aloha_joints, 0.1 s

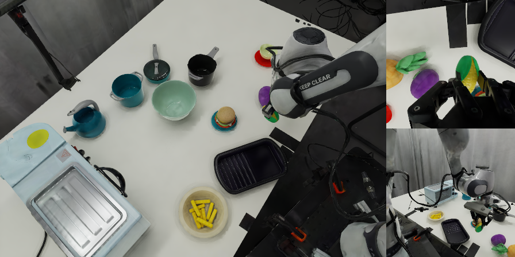R joints -12 15 -1 -141 -1 156 -20, 465 -112 119, -1 -2 -100, -14 99 -2, 34. Camera 287 389 890, 35 -29 -89, -64 -77 0
[-0.216, 0.260, -0.016, -2.462, -0.015, 2.721, -0.353, 0.39]

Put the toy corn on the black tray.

[-0.201, 0.188, 0.004, -2.560, -0.014, 2.742, -0.362, 0.00]
